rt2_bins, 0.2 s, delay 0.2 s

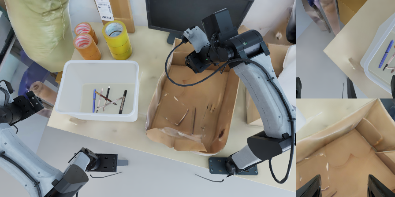R 363 -117 291, 41 32 -85, 65 -76 3, 53. L 172 470 300, 43 28 -86, 55 -83 0, 98. Camera 2 -4 852, 35 8 -93, 2 -100 -7

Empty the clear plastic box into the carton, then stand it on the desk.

0 125 147 125 128 126 138 120 118 132 127 128 127 139 0
